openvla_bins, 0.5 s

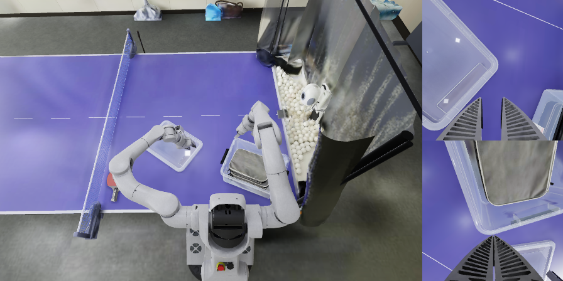R 167 -21 1480, -30 43 85, -59 62 -52, 0. L -129 46 1502, 30 26 92, 93 -29 -22, 34. Camera 1517, -2 -47 -88

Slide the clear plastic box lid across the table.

119 127 130 114 146 171 0 91 117 146 130 112 128 72
